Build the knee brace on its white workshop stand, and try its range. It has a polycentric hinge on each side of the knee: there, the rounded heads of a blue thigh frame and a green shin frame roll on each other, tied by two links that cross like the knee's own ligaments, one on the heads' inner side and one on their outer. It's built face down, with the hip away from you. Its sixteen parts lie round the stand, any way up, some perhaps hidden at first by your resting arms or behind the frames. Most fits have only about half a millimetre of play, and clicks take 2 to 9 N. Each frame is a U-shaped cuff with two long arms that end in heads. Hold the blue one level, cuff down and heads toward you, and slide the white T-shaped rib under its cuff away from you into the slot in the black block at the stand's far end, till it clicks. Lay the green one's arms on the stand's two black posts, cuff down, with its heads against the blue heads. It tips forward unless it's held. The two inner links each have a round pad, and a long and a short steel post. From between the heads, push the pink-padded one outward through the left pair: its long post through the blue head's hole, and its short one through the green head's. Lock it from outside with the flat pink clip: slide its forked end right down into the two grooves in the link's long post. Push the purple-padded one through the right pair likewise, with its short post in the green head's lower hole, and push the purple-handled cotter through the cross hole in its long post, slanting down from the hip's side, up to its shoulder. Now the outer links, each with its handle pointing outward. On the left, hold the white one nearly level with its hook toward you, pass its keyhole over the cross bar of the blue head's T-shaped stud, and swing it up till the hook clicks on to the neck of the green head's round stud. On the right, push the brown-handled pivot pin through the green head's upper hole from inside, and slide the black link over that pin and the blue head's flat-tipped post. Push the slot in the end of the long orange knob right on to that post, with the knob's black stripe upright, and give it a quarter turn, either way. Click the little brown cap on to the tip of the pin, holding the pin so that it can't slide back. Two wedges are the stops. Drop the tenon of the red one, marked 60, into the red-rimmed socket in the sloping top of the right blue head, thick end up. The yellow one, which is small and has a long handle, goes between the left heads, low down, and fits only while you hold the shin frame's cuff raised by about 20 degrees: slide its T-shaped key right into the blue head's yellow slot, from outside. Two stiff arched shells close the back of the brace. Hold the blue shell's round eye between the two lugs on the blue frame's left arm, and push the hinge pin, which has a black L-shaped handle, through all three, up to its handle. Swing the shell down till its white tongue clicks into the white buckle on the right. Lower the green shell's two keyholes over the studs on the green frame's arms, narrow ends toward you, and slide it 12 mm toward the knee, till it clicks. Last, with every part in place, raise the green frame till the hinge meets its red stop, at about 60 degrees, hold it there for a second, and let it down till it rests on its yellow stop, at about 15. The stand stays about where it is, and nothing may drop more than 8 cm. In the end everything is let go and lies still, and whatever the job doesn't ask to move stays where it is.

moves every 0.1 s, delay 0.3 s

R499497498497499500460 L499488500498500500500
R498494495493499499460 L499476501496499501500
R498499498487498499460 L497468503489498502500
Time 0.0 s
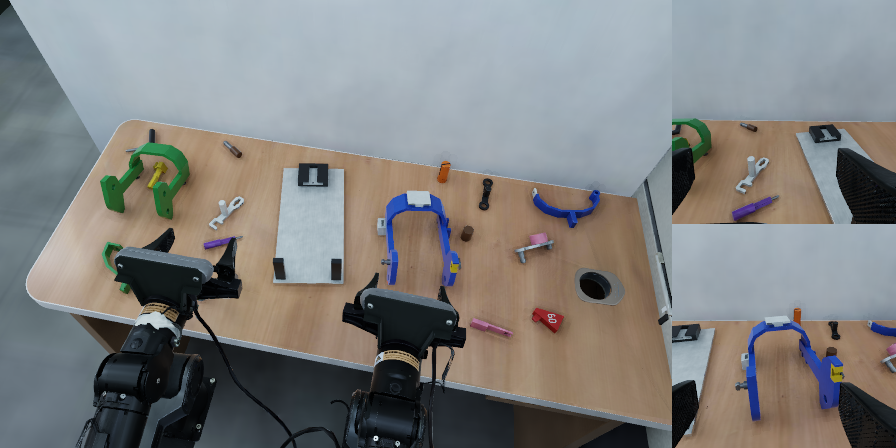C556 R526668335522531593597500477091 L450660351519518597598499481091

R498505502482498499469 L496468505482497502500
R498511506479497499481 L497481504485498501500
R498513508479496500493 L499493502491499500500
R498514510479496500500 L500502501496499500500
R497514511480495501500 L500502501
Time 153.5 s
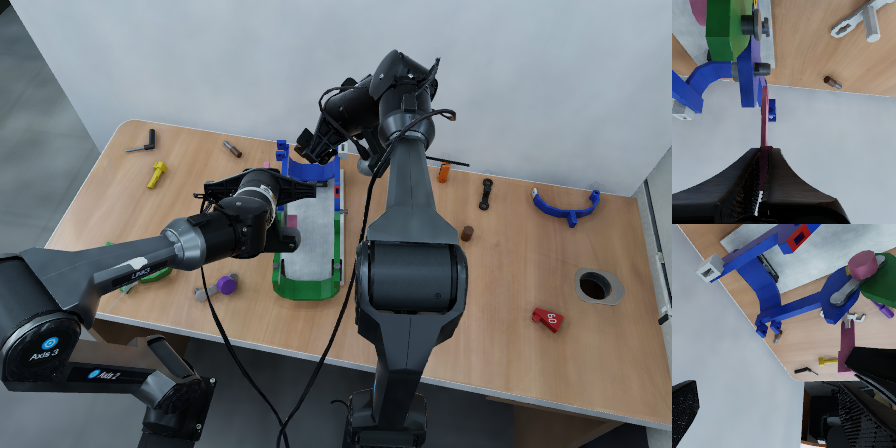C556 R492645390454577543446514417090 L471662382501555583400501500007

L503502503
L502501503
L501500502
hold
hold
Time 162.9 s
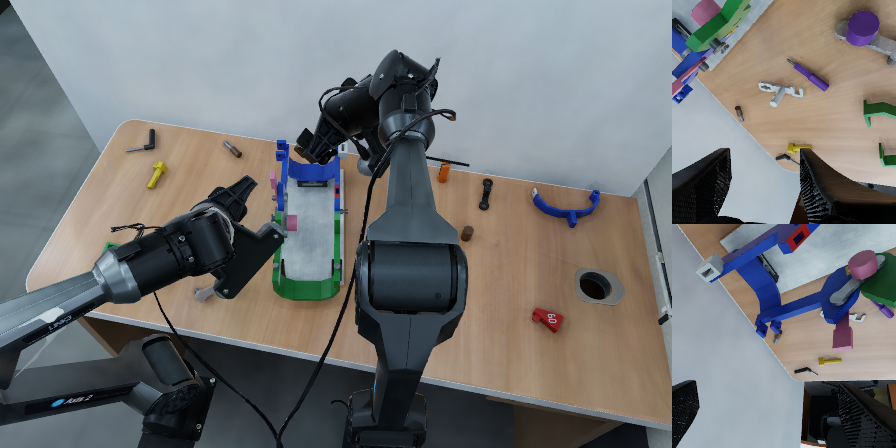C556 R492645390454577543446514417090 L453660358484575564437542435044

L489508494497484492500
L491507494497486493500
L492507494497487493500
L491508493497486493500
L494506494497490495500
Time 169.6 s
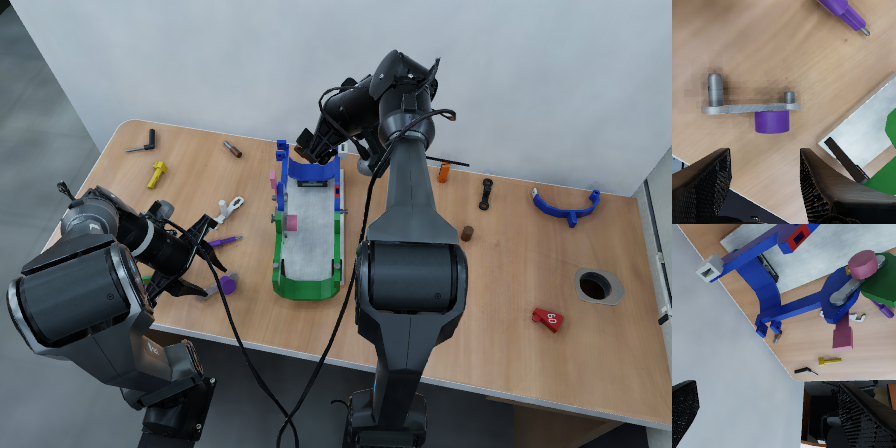C556 R492645390454577543446514417090 L448689348549587506557463573044

L499502502
hold
hold
hold
hold
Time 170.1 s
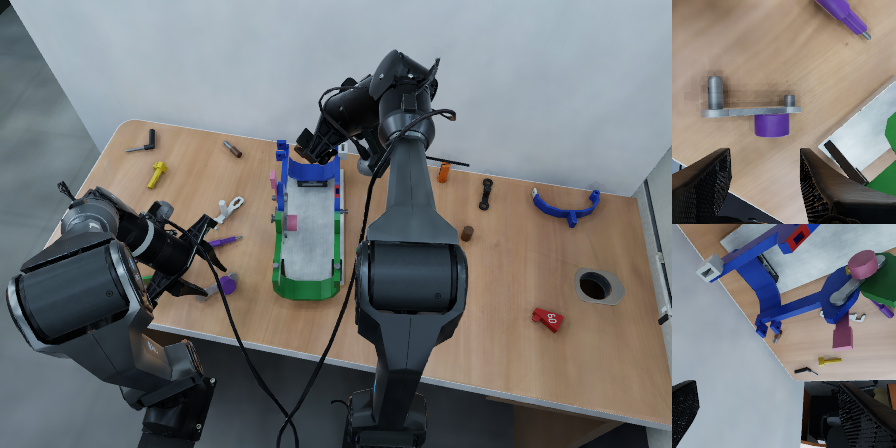C556 R492645390454577543446514417090 L448689348549587506557463574044

L503506502500502500500
L505512504
L504511504
L506511503
L507510501
L508511500
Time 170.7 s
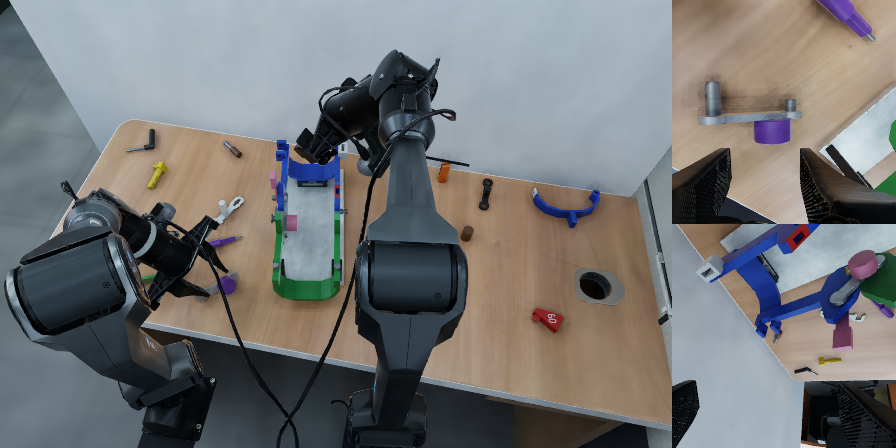C556 R492645390454577543446514417090 L449692349549587506557463574044

L506507500
L505506501
L505506501
L505507501
L505508500
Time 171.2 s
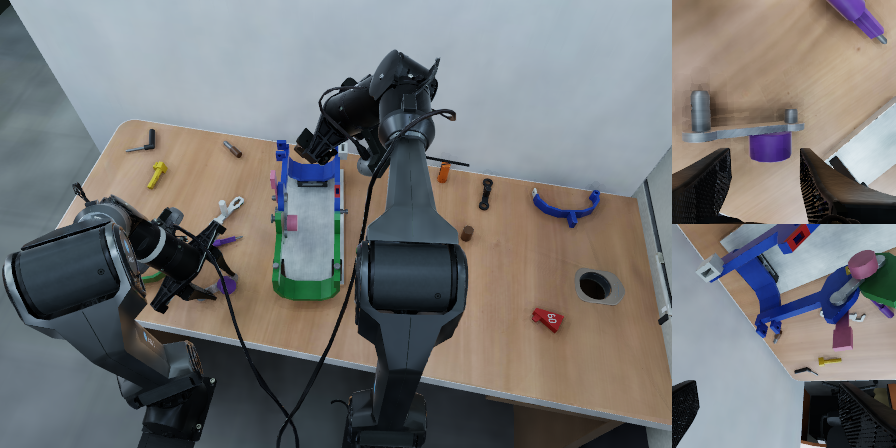C556 R492645390454577543446514417090 L451696350549587506557463574044

L505507500
L504504500
L503502500
L502500500
L502500499
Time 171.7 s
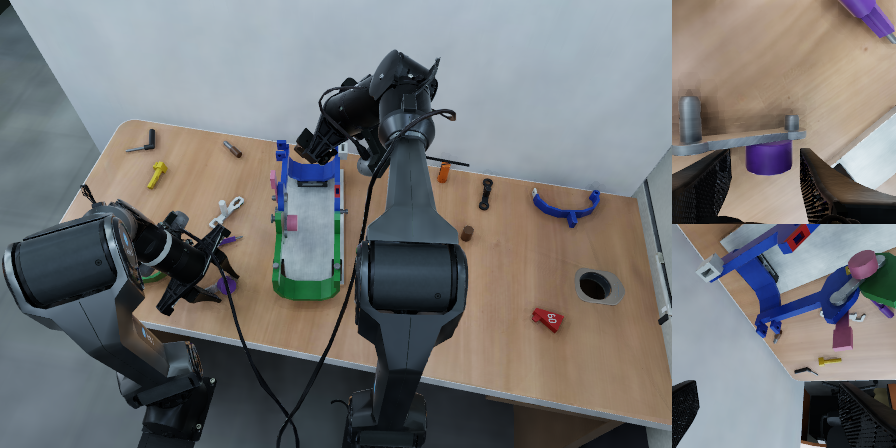C556 R492645390454577543446514417090 L452698350549587506557463574044

hold
hold
hold
hold
hold
hold
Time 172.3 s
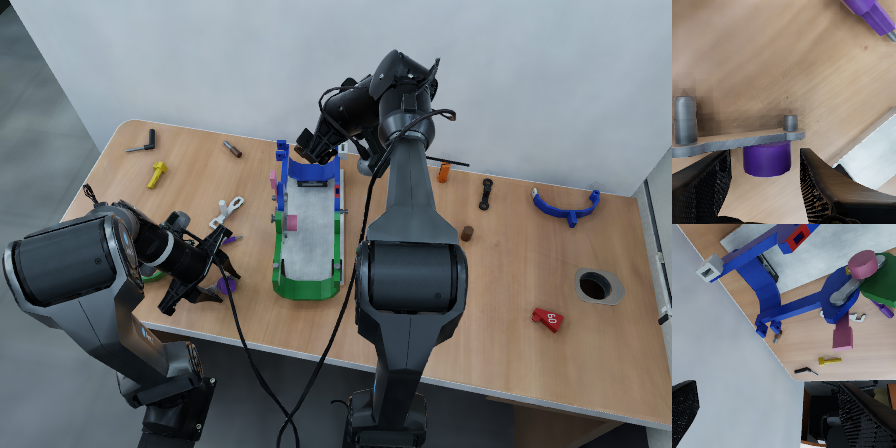C556 R492645390454577543446514417090 L452699350549587506557463573044

L500500500500501500460
L500500500500501500460
L500500500500501500470
L500500500500500500472
L500500500500500500472
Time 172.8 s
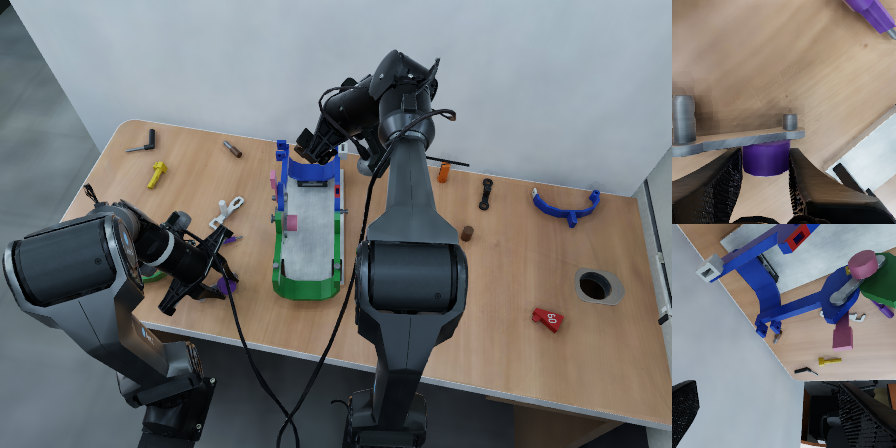C556 R492645390454577543446514417090 L453699350549587506558463573030

L500500500500500500472
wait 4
R510509494502496499500 L499487504502501501490
R520518488504491498500 L498473507503502502490
R524519486505489497500 L498468508503503502490
R527518485508488497500 L496466515507505504490
R526518482510487497500 L494467522510508506490
R522515483509488498500 L494470523511508506490
